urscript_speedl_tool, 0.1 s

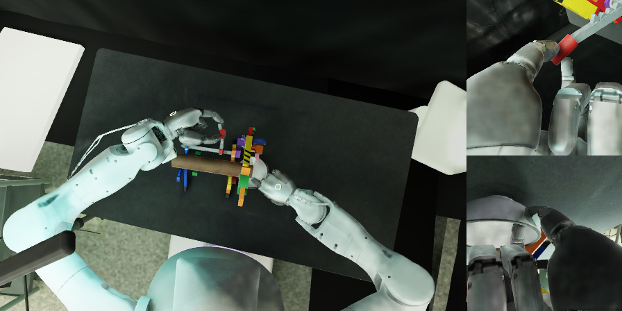R 86 1239 -47, -29 95 11, 54 26 -80, 7, tips -43 -89 193, -42 -101 193, -27 -79 96, -7 -82 91, 12 -87 82. L -37 1013 106, 81 50 -30, 13 35 93, 11, tips -46 84 191, -47 106 192, -26 78 96, -7 82 92, 11 86 82. Camera 1287, 0 100 4, 100 0 0

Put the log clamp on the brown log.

speedl(in_tool([-0.002, 0.003, 0.007, 0.00, 0.00, 0.00]), a=5) # right
rq_move(255) # right
set_thumb([0.000, 0.000, 0.000]) # right
set_index([0.000, 0.000, 0.000]) # right
set_middle([0.000, 0.000, 0.000]) # right
set_ring([0.000, 0.000, 0.000]) # right
set_little([0.000, 0.000, 0.000]) # right
speedl(in_tool([0.006, 0.003, 0.004, 0.00, 0.00, 0.00]), a=5) # left
rq_move(255) # left
set_thumb([0.000, 0.000, 0.000]) # left
set_index([0.000, 0.000, 0.000]) # left
set_middle([0.000, 0.000, 0.000]) # left
set_ring([0.000, 0.000, 0.000]) # left
set_little([0.000, 0.000, 0.000]) # left
